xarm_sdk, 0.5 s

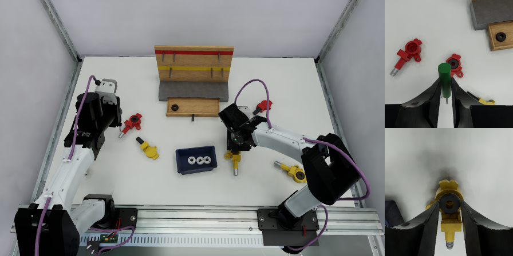R 258 -146 42, 43 -4 -90, -4 -100 2, 30. L 330 279 175, 88 -13 -47, -15 -99 -1, 15. Camera -174 16 938, 50 0 -87, 1 -100 0
right.set_servo_cartesian([257.7, -145.6, 42.4, 178.6, -25.3, -1.7])
right.set_gripper_position(280)
left.set_servo_cartesian([330.5, 278.7, 175.4, -179.0, -62.2, -9.5])
left.set_gripper_position(137)

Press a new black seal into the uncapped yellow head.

right.set_servo_cartesian([266.5, -142.7, 51.3, 179.9, -27.7, -2.7])
right.set_gripper_position(0)
left.set_servo_cartesian([330.5, 278.4, 175.4, -179.0, -62.2, -9.5])
left.set_gripper_position(0)
